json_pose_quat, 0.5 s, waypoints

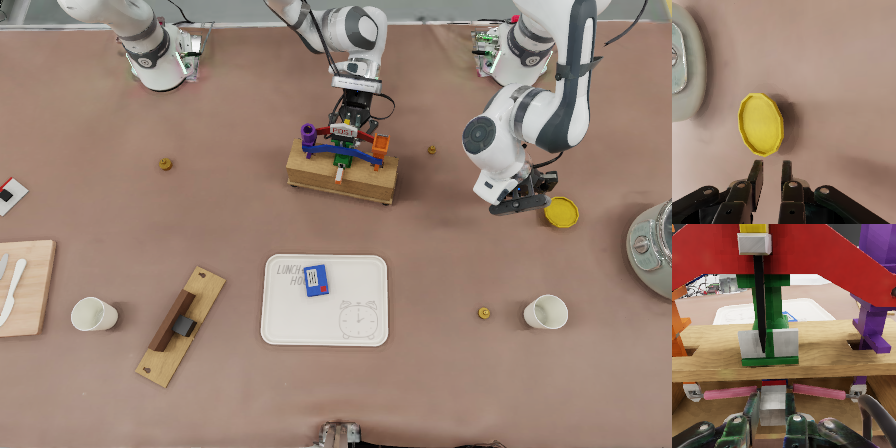R 307 25 79, 91 -19 -38, -21 -98 0, 21. L 435 492 89, 2 64 -77, -2 -77 -64, 16. Camera 852 20 1050, -33 -2 -94, -1 100 -2
{"right": {"position": [0.307, 0.025, 0.079], "rotation": [0.059, 0.826, -0.087, 0.554], "gripper": 0.021}, "left": {"position": [0.435, 0.492, 0.089], "rotation": [0.342, -0.940, 0.013, -0.005], "gripper": 0.016}}

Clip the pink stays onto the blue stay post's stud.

{"right": {"position": [0.307, 0.025, 0.075], "rotation": [0.057, 0.826, -0.088, 0.554], "gripper": 0.000}}
